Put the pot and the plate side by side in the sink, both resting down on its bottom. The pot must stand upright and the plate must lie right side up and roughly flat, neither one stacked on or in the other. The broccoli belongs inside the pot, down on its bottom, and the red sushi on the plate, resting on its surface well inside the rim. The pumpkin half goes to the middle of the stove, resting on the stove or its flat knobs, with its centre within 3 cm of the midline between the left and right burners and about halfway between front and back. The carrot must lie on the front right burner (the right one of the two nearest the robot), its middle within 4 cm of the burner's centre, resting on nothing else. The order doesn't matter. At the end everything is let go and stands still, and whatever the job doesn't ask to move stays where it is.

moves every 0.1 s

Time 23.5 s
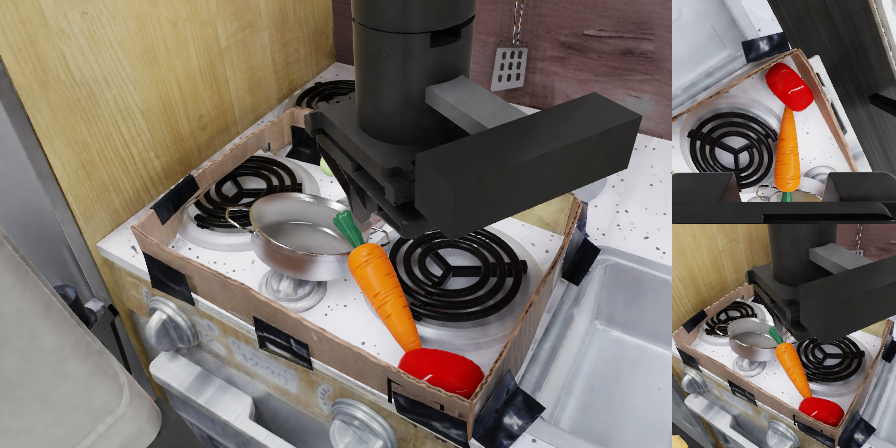C541 R502564324498600498410498456020

R493494504503503500500
R495494503
R496494502
R496494502
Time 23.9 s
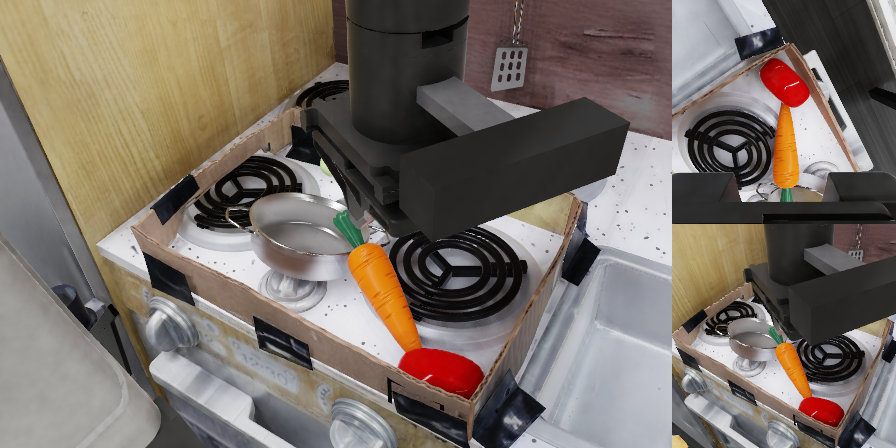C541 R502564325498600499409497459020

R496494502
R497495501
R498497500
hold
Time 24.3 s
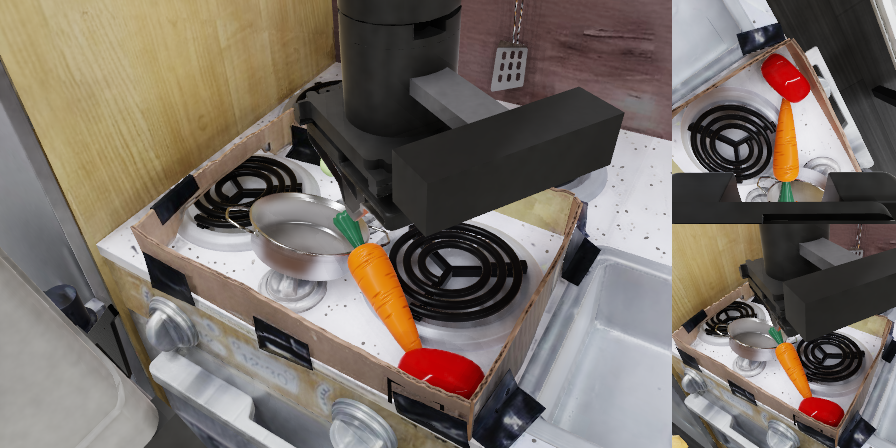C541 R501563325499600501409499458020

hold
hold
R499510491500500501526
R498519485499501501526
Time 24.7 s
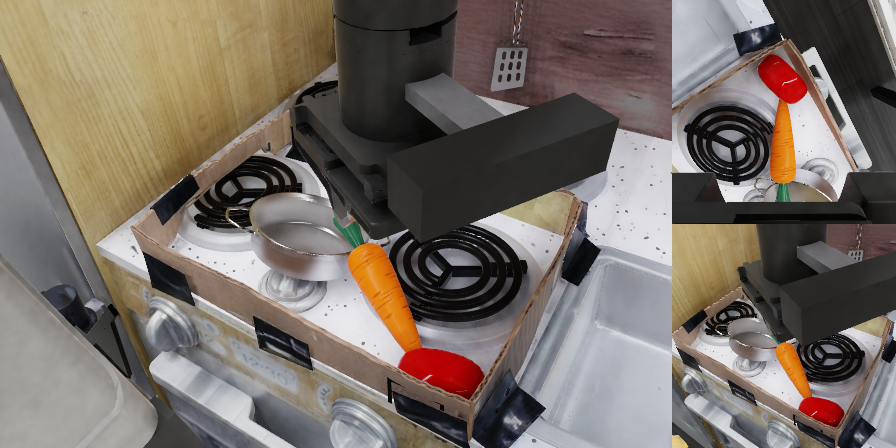C541 R500564324498600500409499458040

R498522482498500501515
R502521489
R504518495
R504517498
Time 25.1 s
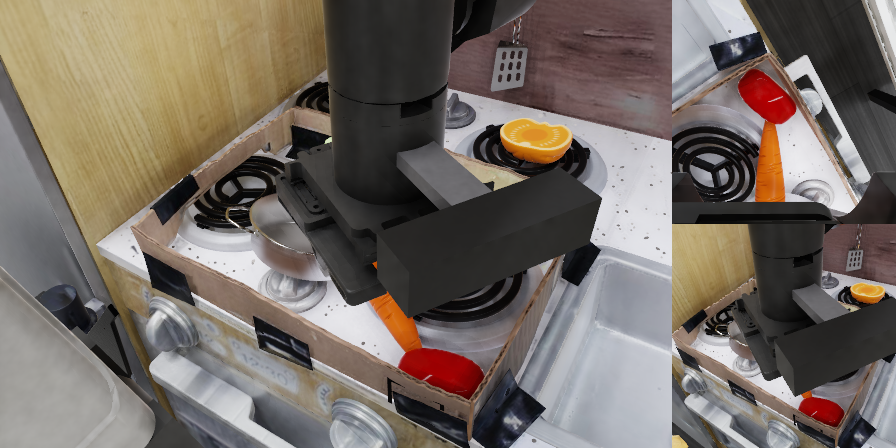C541 R499571321498600500409498458047

R504514497499499500500
R505513498
R505514498
R504514498
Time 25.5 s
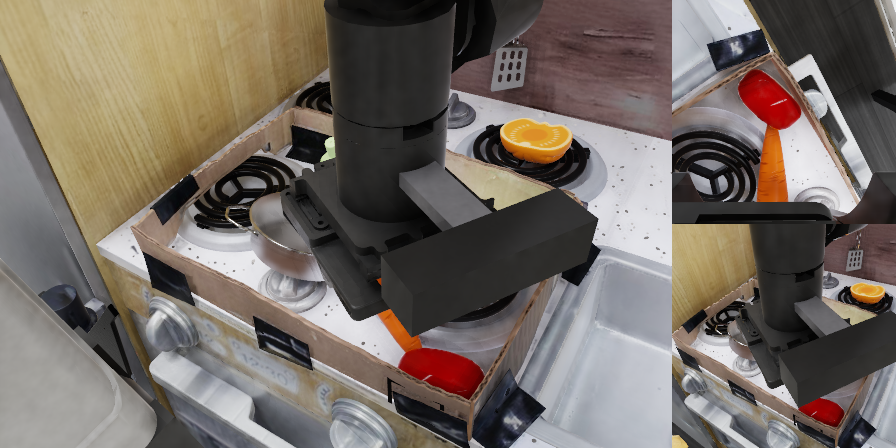C541 R500573321498600500409498458047

R505512499499500500500
R506510502500500500500
R507509502500500499500
R505508501
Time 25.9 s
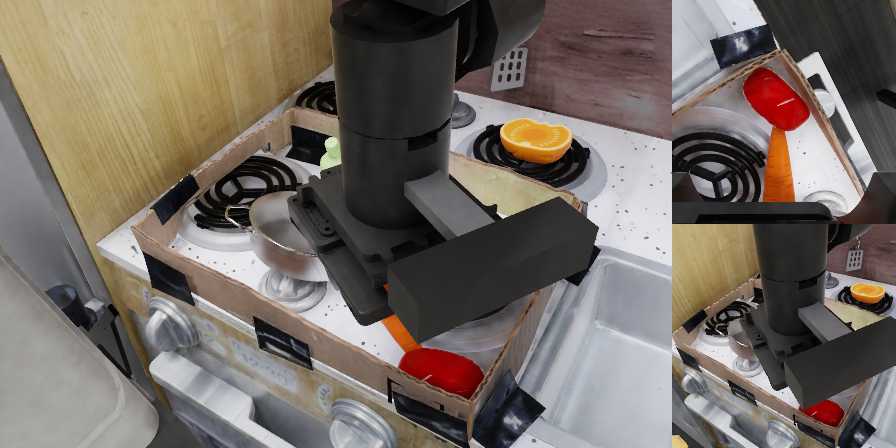C541 R501575323499600502409500458047

R503507499
R503506498
R503506498
R503506498
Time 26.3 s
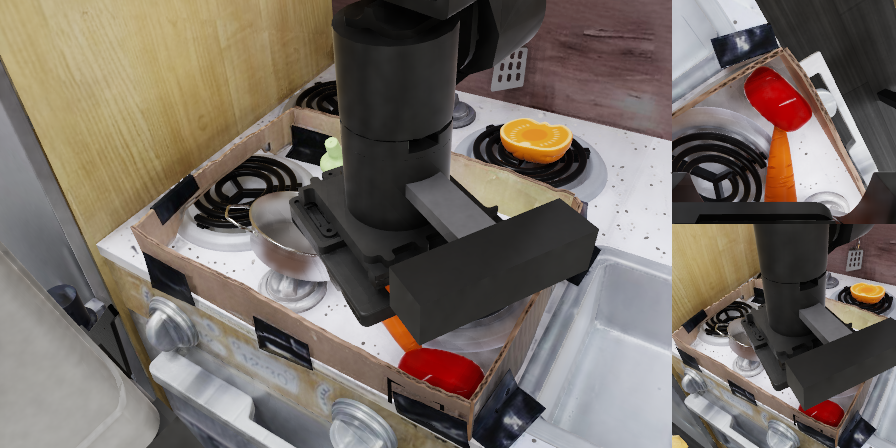C541 R501576323499600501409500458047

R502505498
R502503498
R502501498
R502501499
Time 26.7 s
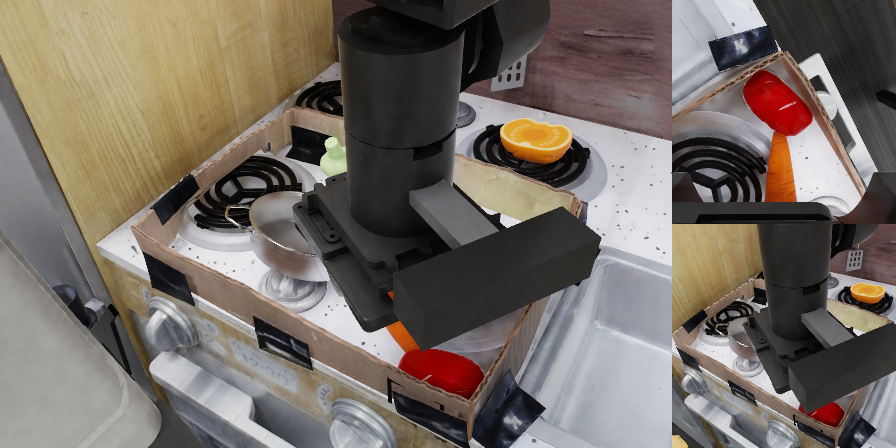C541 R501577322499600501409499458047

hold
hold
hold
hold
R500500500500500500460
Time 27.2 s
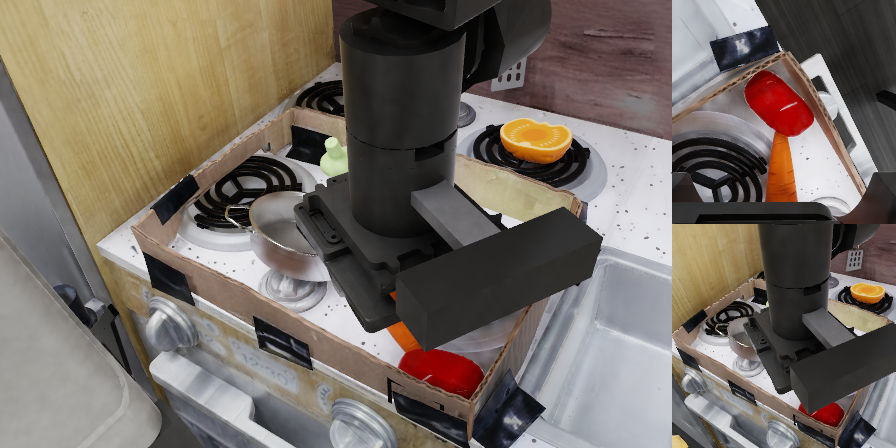C541 R501577322499600501409499458039

R500500500500500500460
R500500500500500500468
R500500500500500501477
R500500500500500501478
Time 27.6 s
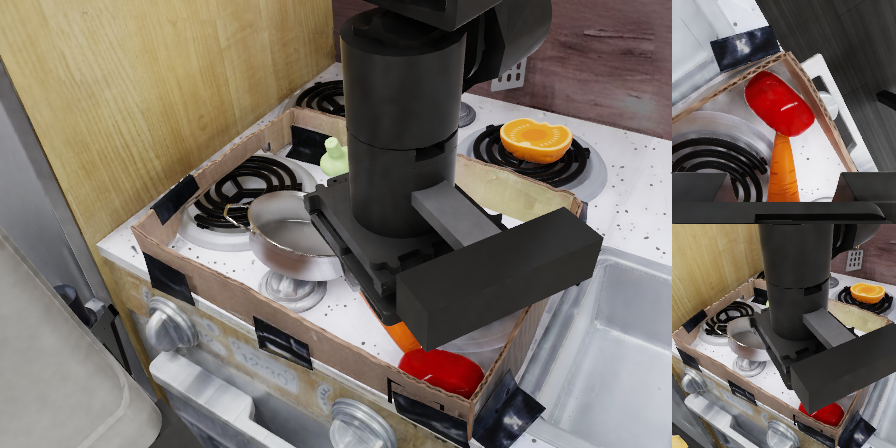C541 R501577322499600501409499458023

R500500500500500500478
hold
R502495504501500499490
R504491508503500498490
R505485511503500497490
R506478514504500497490
R503472514502500498490
R498470511500500500490
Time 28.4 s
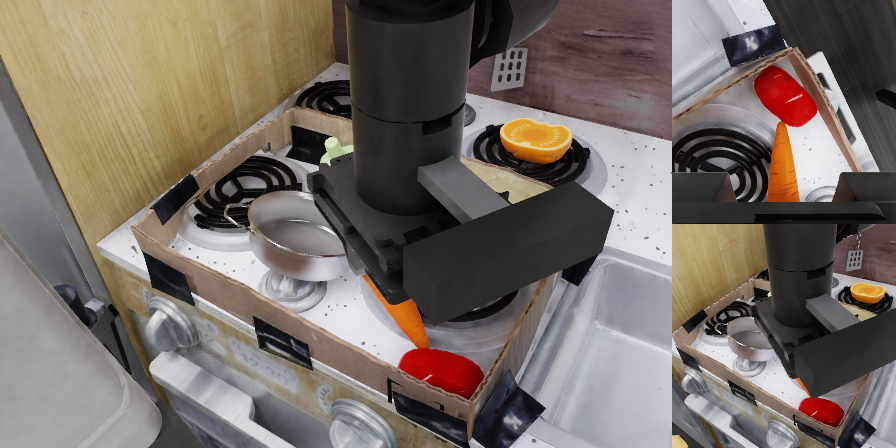C541 R502574323498600501409499458023

R498477510
R501485510502501498490
R502490508502501498490
R501490507
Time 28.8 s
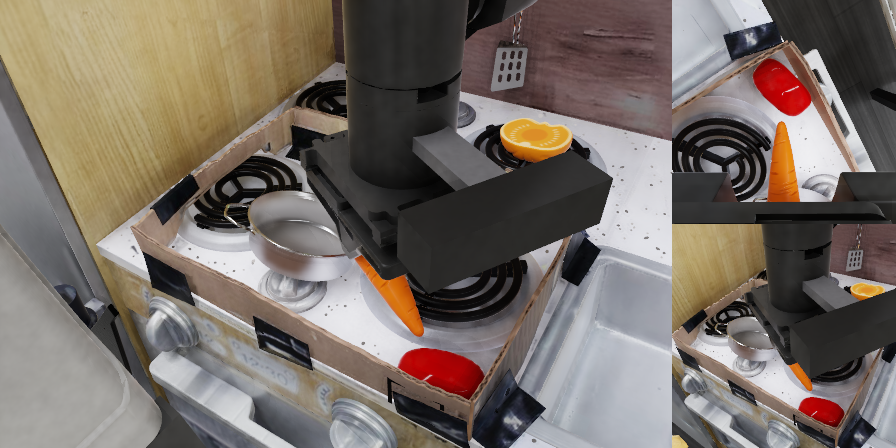C541 R501570324497600500410497457023

R501490507
R502490508503501498490
R502492507502501498490
R501495504
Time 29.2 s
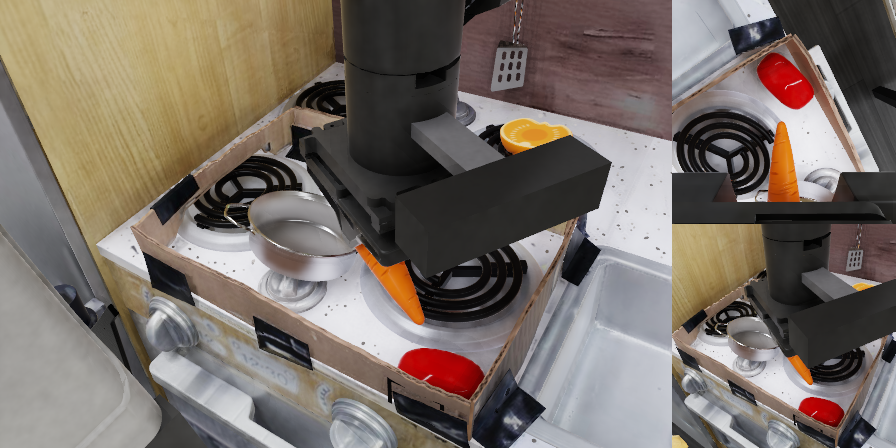C541 R501569326498600500409498458023

R501496502
R501498500
hold
hold
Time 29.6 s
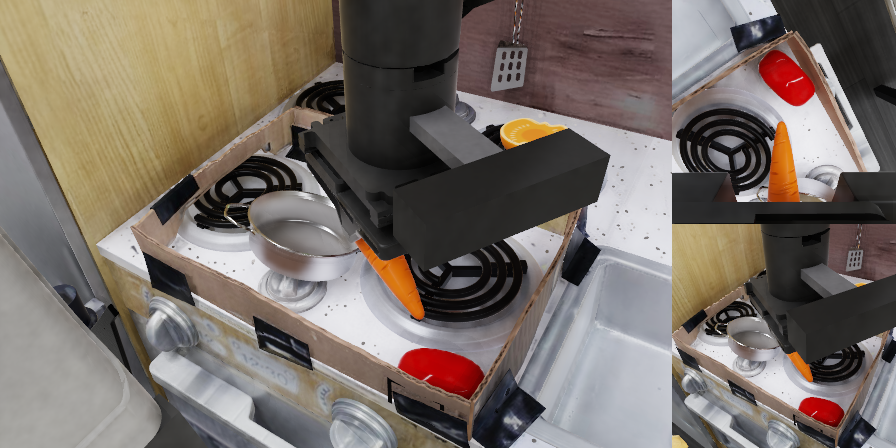C541 R501568326498600501409499458023

hold
hold
hold
R508499503499498497490
R516497507497497495490
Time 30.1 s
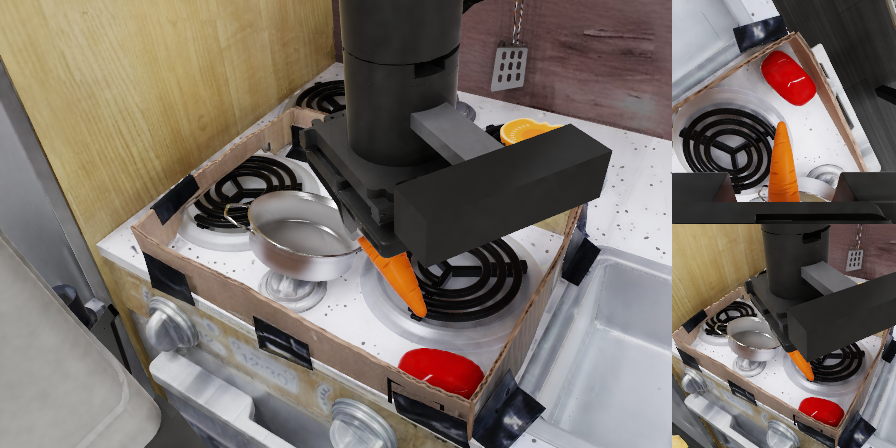C541 R502567326500600501409501458023

R527499510492494493490
R533504510487492492490
R530514506483490492490
R524519502483490492490
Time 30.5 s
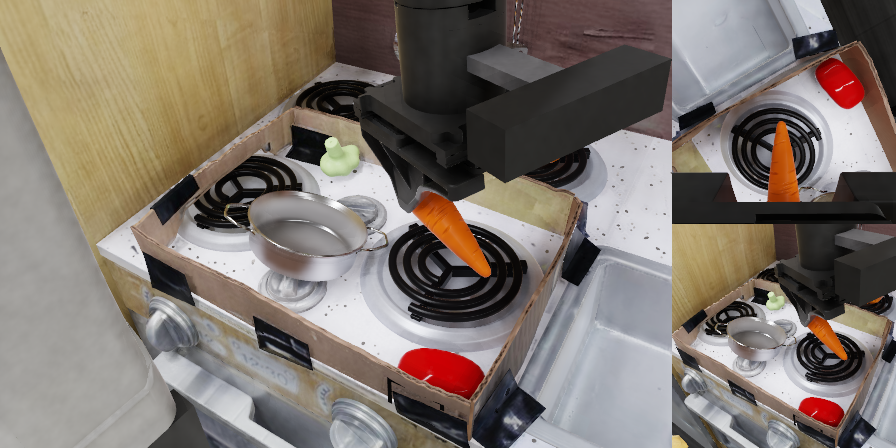C541 R512566331508599494411504454023

R517521499485491494490
R509520496488493497490
R504519494490495499490
R500518495492496500490
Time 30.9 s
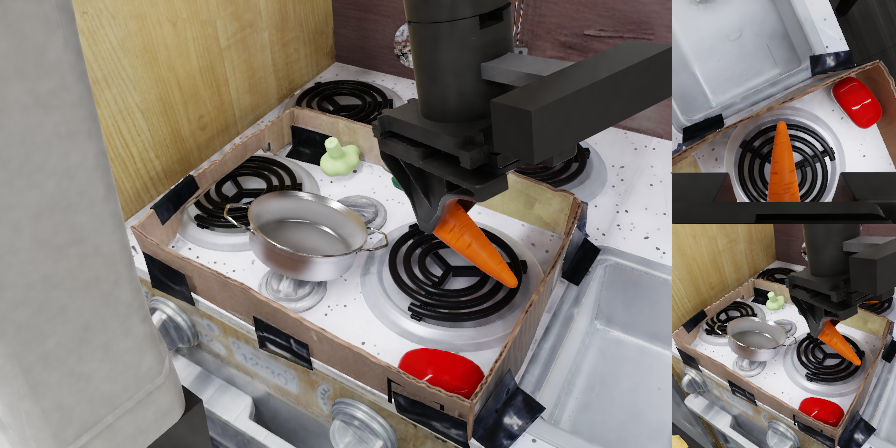C541 R515571330513597481414502449023

R498517495494497501490
R498516496495497502490
R499516498496497502490
R500517501497497501490
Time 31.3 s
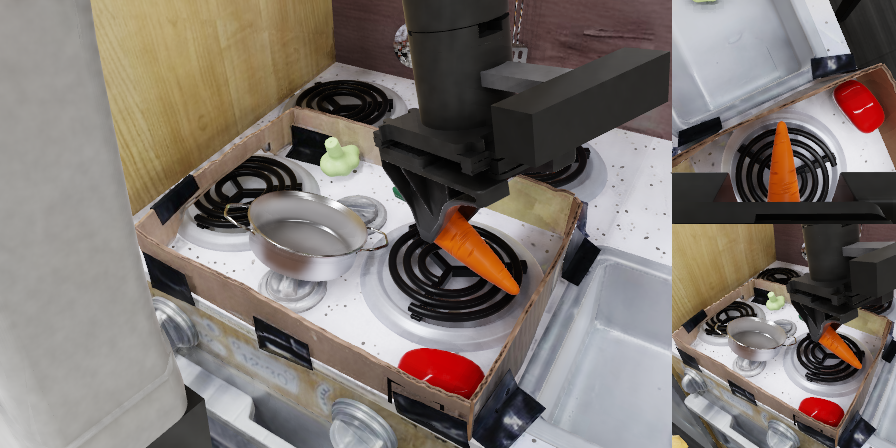C541 R516573330514597479415501448023

R501517502498498501490
R499514501498498501490
R498513498497498502490
R497512497497498502490
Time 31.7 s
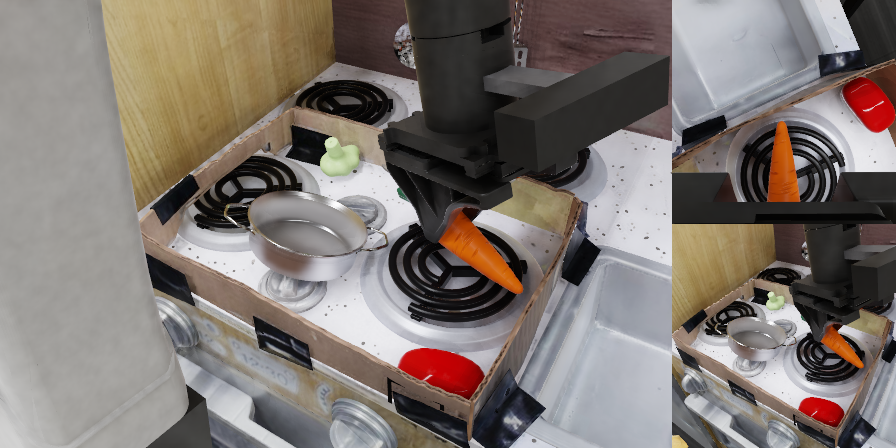C541 R516574331514597480415502448023

R497512498497498502490
R497512497497498502490
R497512497497498502490
R497510497498498502490
R496507497
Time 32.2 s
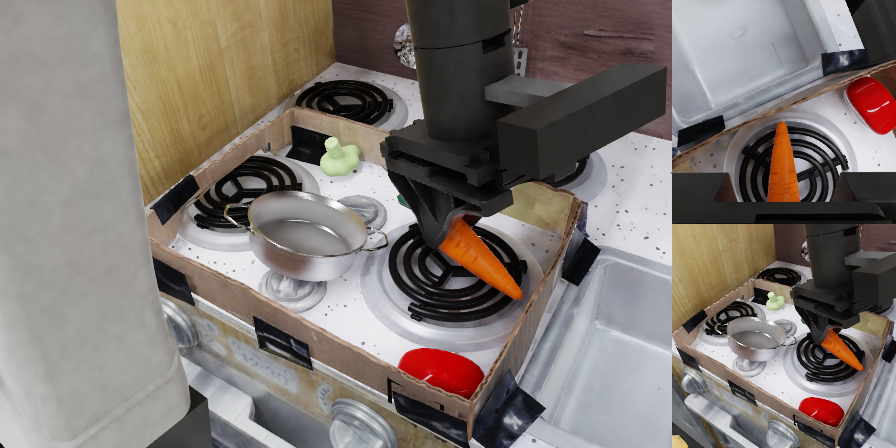C541 R516576331514597479415500447023

R497505497
R498503498
R499502499
R499502499
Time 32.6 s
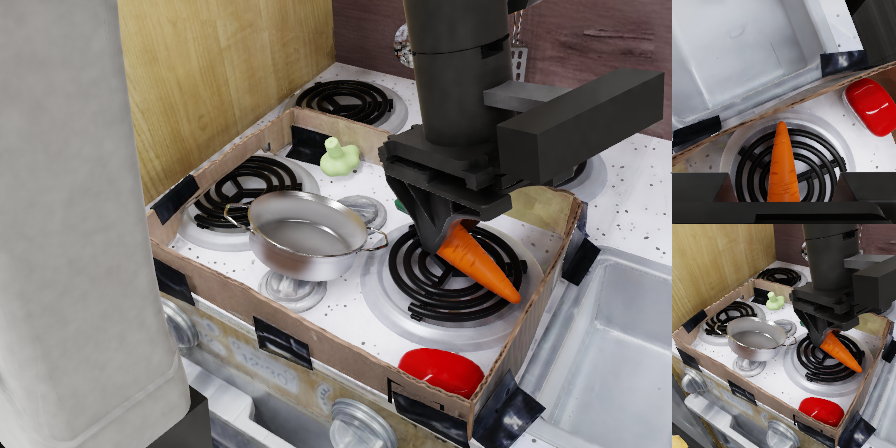C541 R516576331514597478416500446023

R499502499
R499501499
R499501499
R499501499
R499501499
R499501499
R499501499
R499501499
R500500500500500500522
R500499501500500500522
R501497502501500499521
R503493505
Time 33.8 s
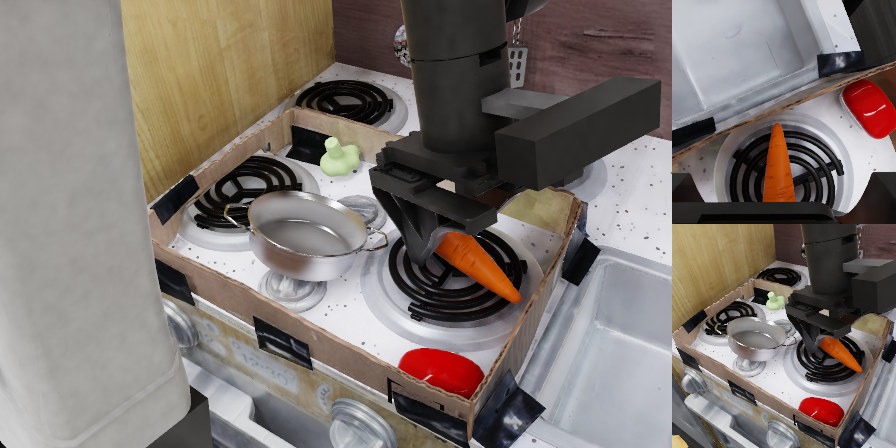C541 R515577330513597477416498446045

R505487507503500497500
R507482509504500496500
R508474508505499496500
R510466508505497496500
R508462497503493498500
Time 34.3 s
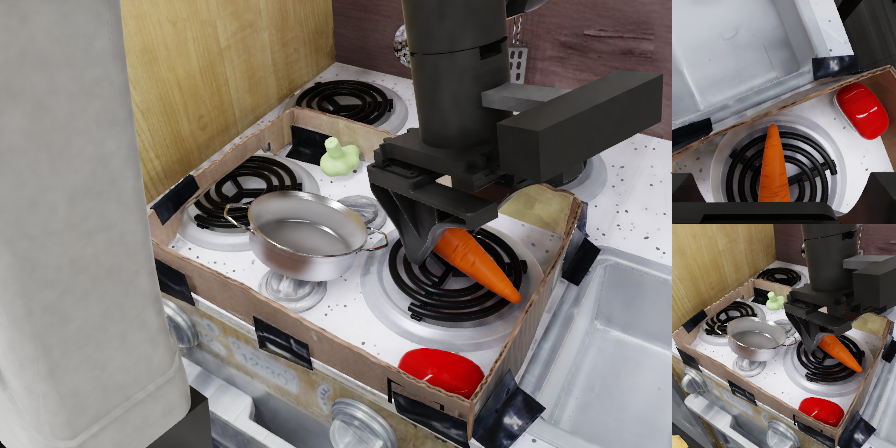C541 R515576329512596476416496445045

R508461488502490499500
R505468476501487501500
R505476469500486502500
R501482467499485502500
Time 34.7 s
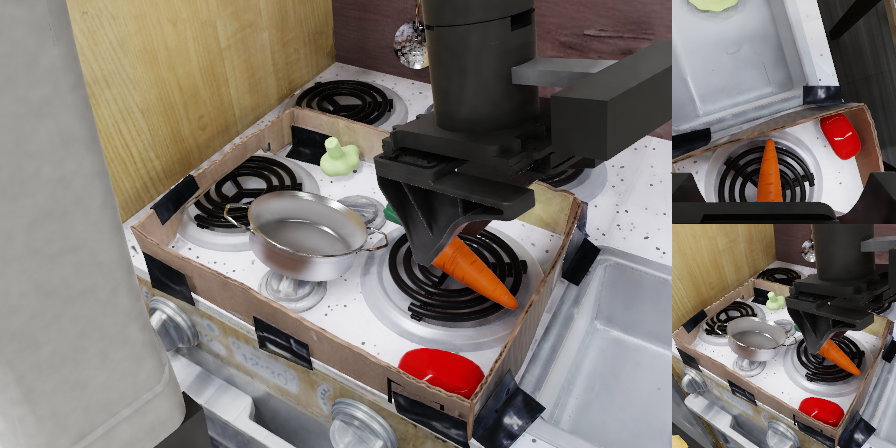C541 R515570323511596476423493437045

R499490464498484503500
R501492466498483502500
R504493470499484500500
R507491483501488498500
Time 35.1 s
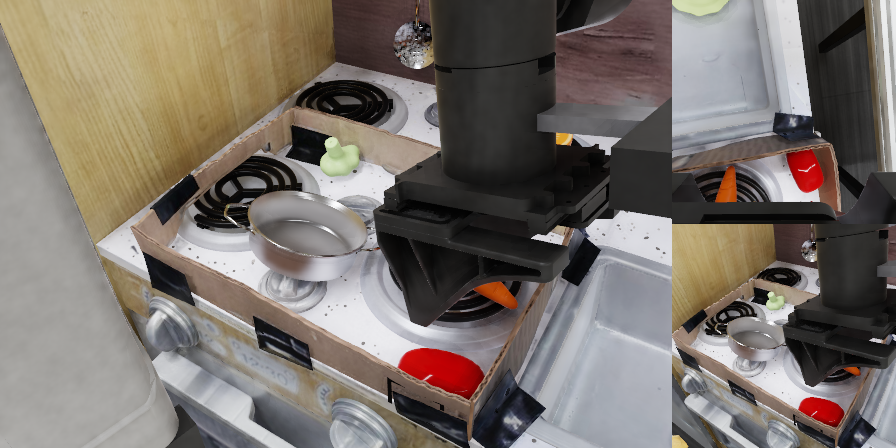C541 R513571310507596473434484426045

R507494488502490497500
R507497491502493497500
R505499490501494497500
R506498492501495496500
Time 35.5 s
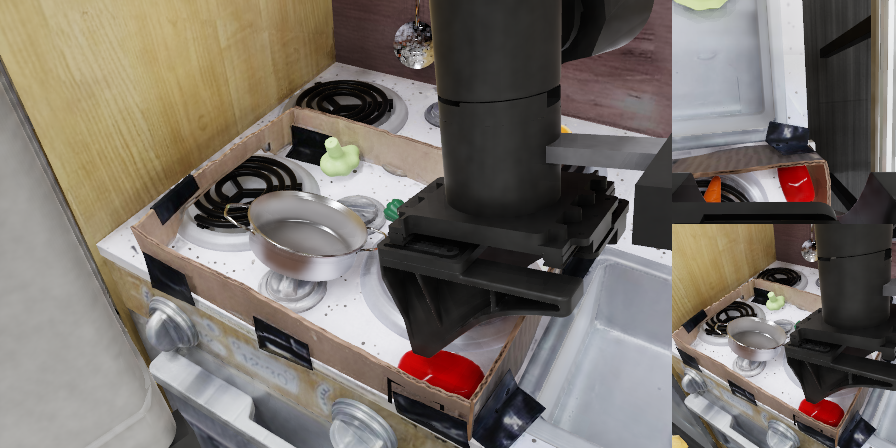C541 R512573307507596473441482421045

R507496493502496496500
R508495494502497496500
R508495494502497496500
R508496495502497495500
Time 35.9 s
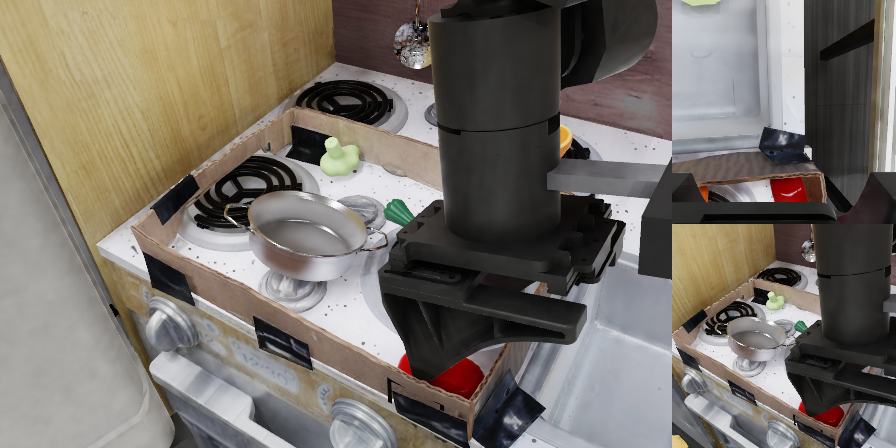C541 R512576305508596473444482419045

R508494496502497495500
R508492497502498496500
R507491497501499496500
R507491497501500496500
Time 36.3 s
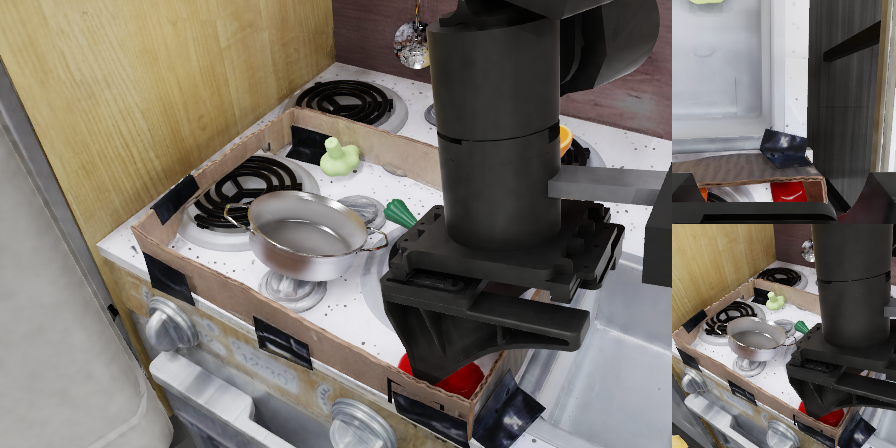C541 R512576305508596474445483418045

R507491498501500496500
R507491498501500496500
R507493498500500496500
R505495499
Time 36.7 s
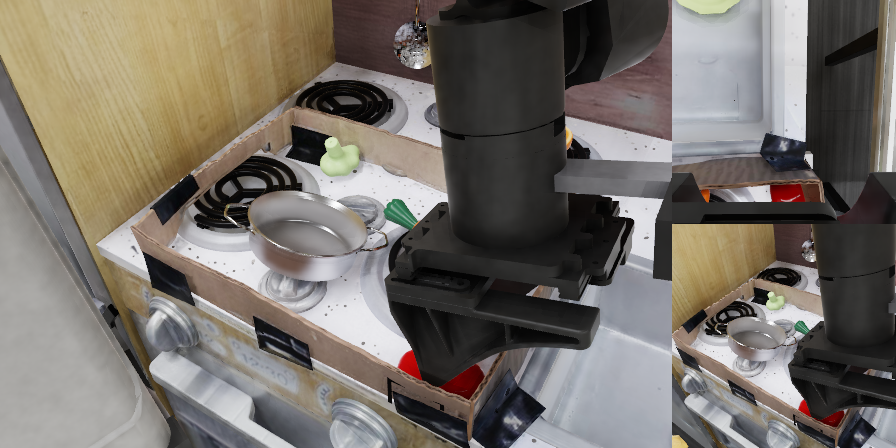C541 R513575304511596474445484418045

R503496501
R502497501
R503497502
R503498503
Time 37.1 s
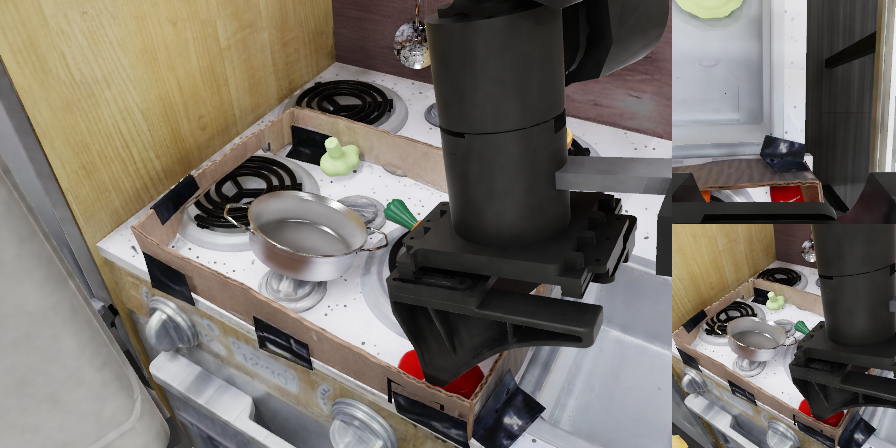C541 R514574304512596474445485418045

R502498503
R502498503
R502498503
R502498502
R501499502
R499500501
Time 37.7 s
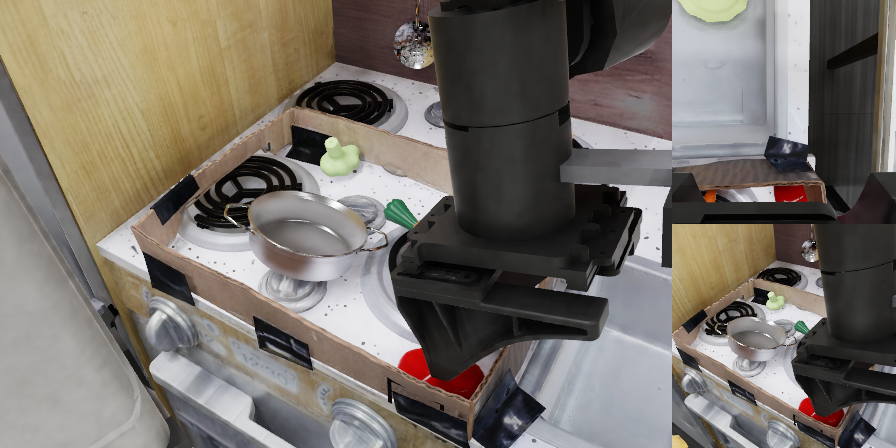C541 R515574304513596475445486418045

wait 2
R496502496499501502500
R494503493498501503500
R492506491497501503500
R491509490496501504500
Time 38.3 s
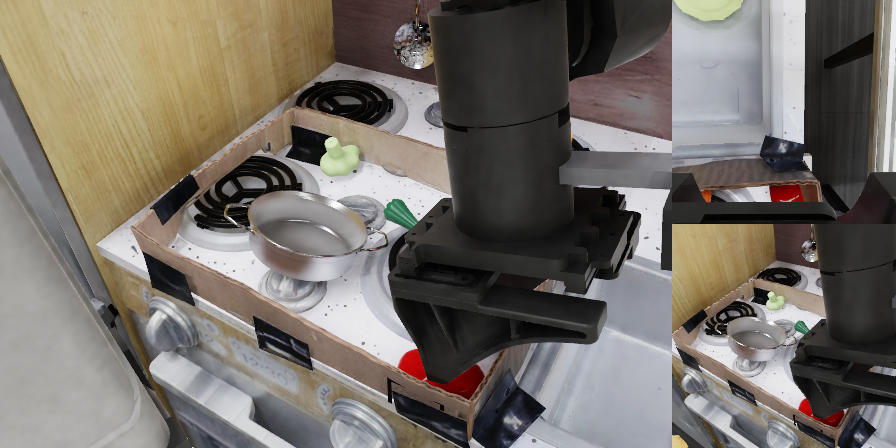C541 R514574303512596474445484418045

R491513489496500504500
R490516488496500504500
R489518488496500504500
R489519488496500504500
R491517491497500503500
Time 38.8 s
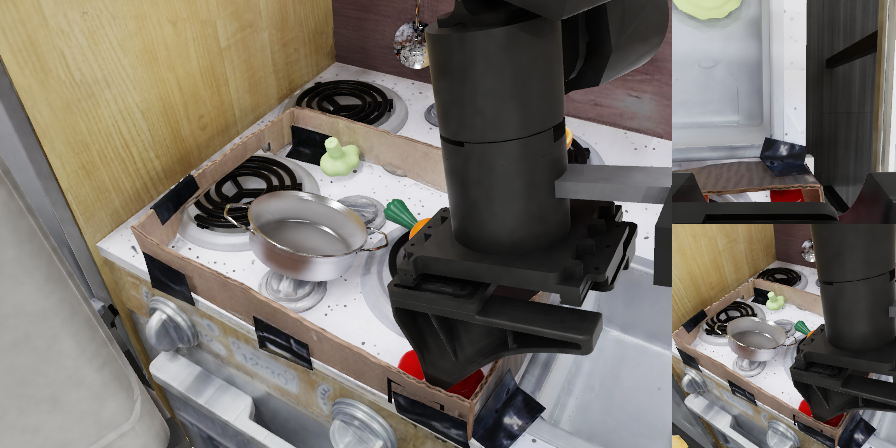C541 R514576303513596474444486418044

R493514493497500503500
R495512495498500502500
R495511496
R496511498499499502500
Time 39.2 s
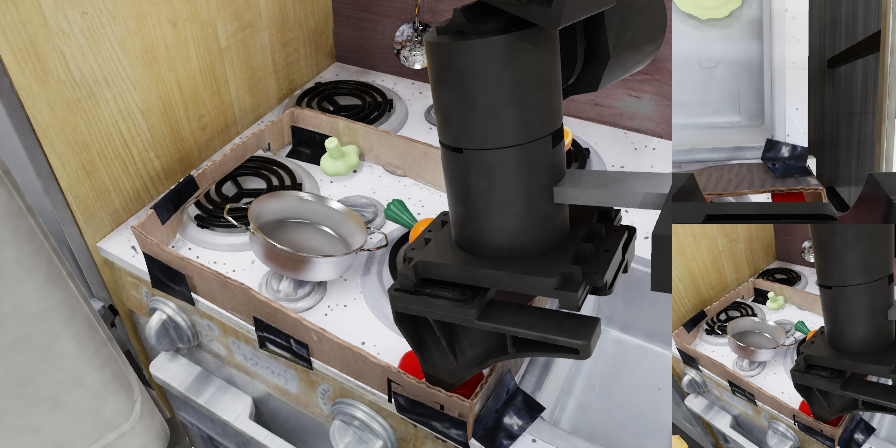C541 R514576304513596475444486418044

R497511500500499502500
R496511499
R494510498499499503500
R493510497499499503500
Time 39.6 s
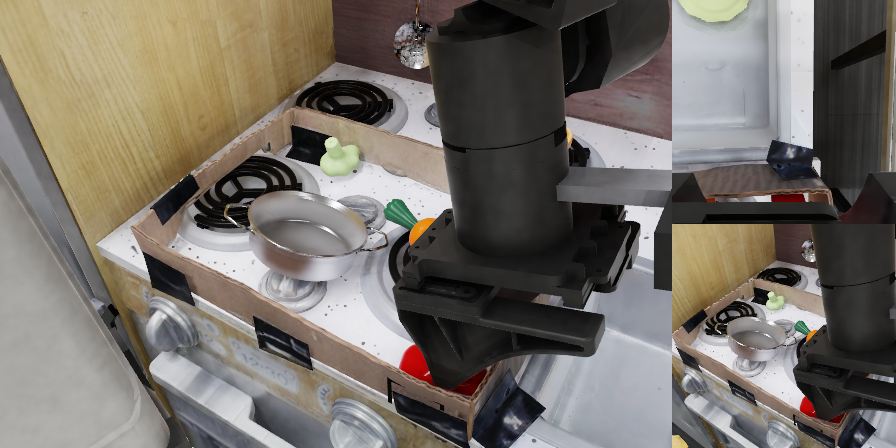C541 R515576304515596476444488418044

R493510497499499503500
R493510497498499503500
R492510496498499503500
R493509496498499503500
R496506498
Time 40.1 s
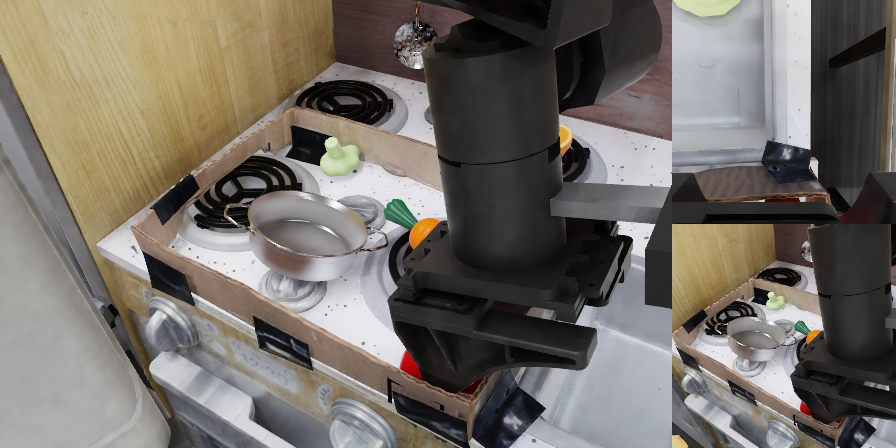C541 R514578304513596475444487418044

R497503499
R497502499
R498501499
R498501498
R498501499
R498501499
R498501499
R498501499
R498501499
R498501499
R498501499
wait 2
R499501499500500501460
